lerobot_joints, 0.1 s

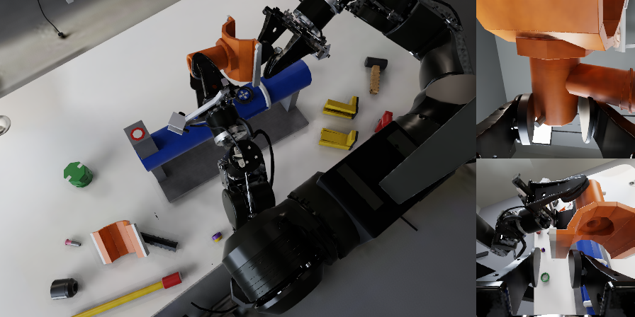R joints 54 46 -37 107 -73 -24 75, 278 -49 351, -9 81 -58, 96 -9 -28, 38. L joints -4 1 26 126 -74 29 -5, 343 48 356, 96 -16 24, 26 11 -96, 42. Camera -6 206 852, 30 -21 -93, -58 -82 0
{"right_j1.pos": 54.3, "right_j2.pos": 45.9, "right_j3.pos": -36.8, "right_j4.pos": 107.1, "right_j5.pos": -72.6, "right_j6.pos": -24.2, "right_j7.pos": 74.8, "right_grip.pos": 46, "left_j1.pos": -4.3, "left_j2.pos": 1.3, "left_j3.pos": 25.6, "left_j4.pos": 126.3, "left_j5.pos": -74.3, "left_j6.pos": 29.1, "left_j7.pos": -5.3, "left_grip.pos": 50}

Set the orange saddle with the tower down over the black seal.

{"right_j1.pos": 55.0, "right_j2.pos": 49.0, "right_j3.pos": -35.3, "right_j4.pos": 104.6, "right_j5.pos": -68.7, "right_j6.pos": -26.2, "right_j7.pos": 77.2, "right_grip.pos": 46, "left_j1.pos": -5.1, "left_j2.pos": -0.8, "left_j3.pos": 27.1, "left_j4.pos": 126.2, "left_j5.pos": -71.5, "left_j6.pos": 29.2, "left_j7.pos": -3.8, "left_grip.pos": 34}
